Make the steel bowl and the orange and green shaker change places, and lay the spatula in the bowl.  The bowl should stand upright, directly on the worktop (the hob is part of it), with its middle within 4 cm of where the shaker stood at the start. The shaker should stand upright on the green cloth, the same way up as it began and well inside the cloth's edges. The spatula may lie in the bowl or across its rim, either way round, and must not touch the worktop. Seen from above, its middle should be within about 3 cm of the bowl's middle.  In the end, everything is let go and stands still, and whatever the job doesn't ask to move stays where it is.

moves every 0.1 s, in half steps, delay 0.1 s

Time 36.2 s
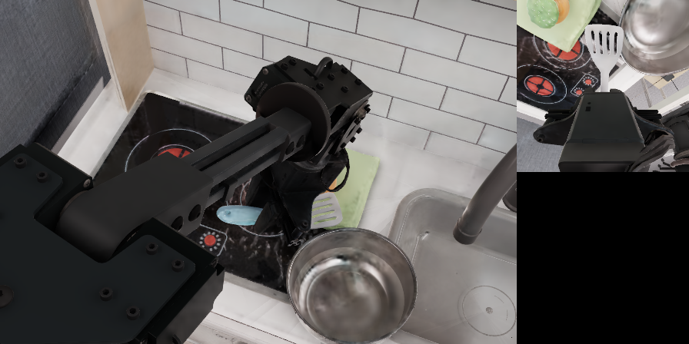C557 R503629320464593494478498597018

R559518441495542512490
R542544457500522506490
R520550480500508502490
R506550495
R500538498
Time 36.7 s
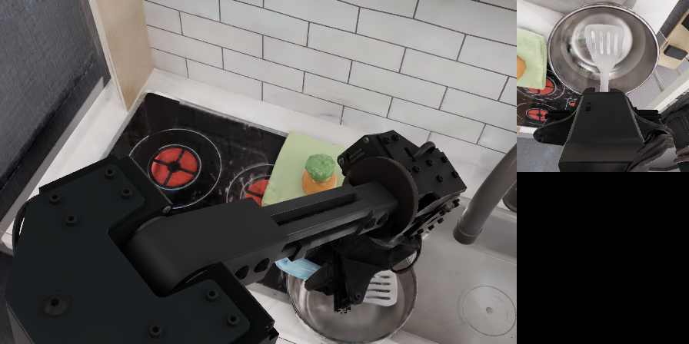C557 R513635309458591499503502600018

R498528498
R500514500
R502506502
hold
hold
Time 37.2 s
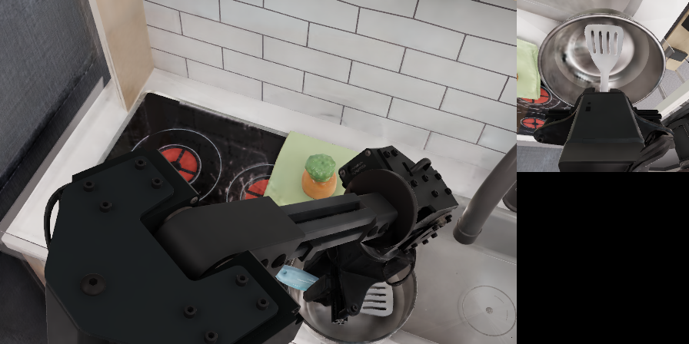C557 R513640308458591498503503600018

hold
hold
hold
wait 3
R498500500500500502514
R500500500500500500510
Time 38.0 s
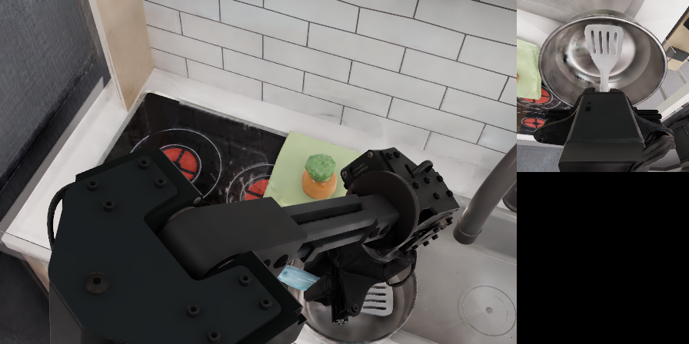C557 R513640309457590499503502600018

R500500500500500500508
hold
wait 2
R504482500
R508466501
R501448506501500492500
